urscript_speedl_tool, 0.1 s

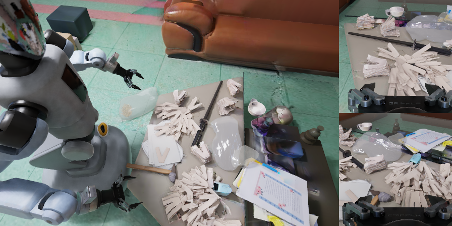R -126 827 186, 76 57 30, 36 2 -93, 103. L -170 838 818, 78 62 -8, -10 0 -100, 95. Camera 1086, 0 82 58, 100 0 0

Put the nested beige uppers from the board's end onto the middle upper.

speedl(in_tool([0.000, 0.000, 0.000, 0.00, 0.00, 0.00]), a=5) # right
rq_move(0) # right
speedl(in_tool([-0.020, 0.135, 0.143, 0.10, -0.48, -0.21]), a=5) # left
rq_move(50) # left
